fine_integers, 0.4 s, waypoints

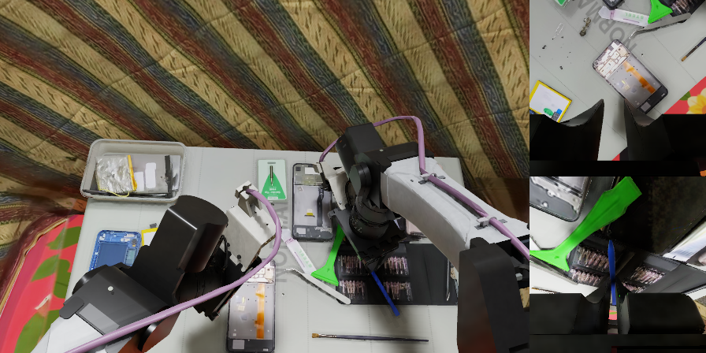R 282 -148 27, -5 -2 -100, 47 -88 -1, 5. L 222 73 119, 45 -44 -78, -70 -71 0, 24. Camera 38 22 784, 46 1 -89, 4 -100 1
28247,-14846,2667,30411,7672,-756,522,22247,7293,11885,25456,-10447,8932,2402

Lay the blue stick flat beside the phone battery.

29689,-12550,7183,31192,3594,-657,0,22240,7282,11871,25455,-10455,8924,2464
